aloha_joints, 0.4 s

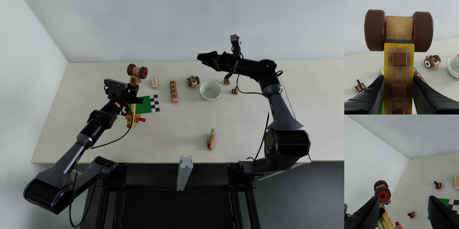R joints 4 85 -75 79 59 -35, 375 -98 405, 47 85 -23, 43 -45 -78, 55. L joints -20 54 -35 -1 7 -2, 310 197 301, 88 -30 -36, -32 -95 3, 31. Camera -170 16 934, 48 1 -88, 2 -100 0
[-0.350, 0.938, -0.619, -0.012, 0.120, -0.033, 0.31, 0.063, 1.486, -1.304, 1.381, 1.036, -0.613, 0.55]

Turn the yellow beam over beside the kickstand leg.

[-0.238, 0.903, -0.675, -0.543, 0.332, -0.079, 0.00, -0.009, 1.358, -1.184, 1.393, 0.985, -0.264, 0.55]
